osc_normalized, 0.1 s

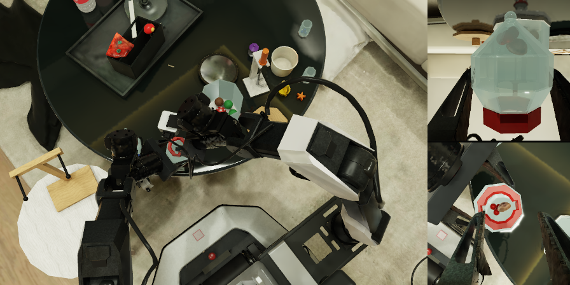R 417 -107 175, 48 36 -80, 62 -78 2, 44. L 423 -87 97, 1 -82 -58, 100 2 -1, 66. Camera 167 -18 992, 23 -17 -96, -59 -81 0

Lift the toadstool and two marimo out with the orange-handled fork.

[-0.023, -0.088, -0.002, 0.011, -0.027, -0.068, 0.11, 0.000, 0.000, 0.000, 0.000, 0.000, 0.000, -0.02]
